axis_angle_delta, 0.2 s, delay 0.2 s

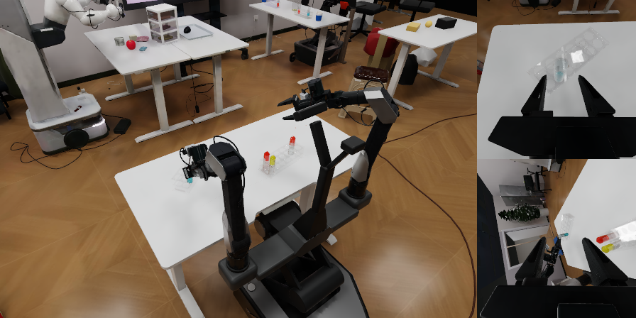R 334 -133 293, 71 56 -42, -31 -29 -91, 63. L 395 307 123, 81 -5 -58, -6 -100 1, 56. Camera -539 693 995, 64 -43 -64, -56 -83 0

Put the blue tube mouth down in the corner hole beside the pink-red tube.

right position: 0.0 0.0 0.0; rotation: 0.69 0.30 0.66 0.1; gripper: 6.4
left position: 0.4 0.2 0.1; rotation: 0.23 -0.84 -0.49 0.2; gripper: 5.6
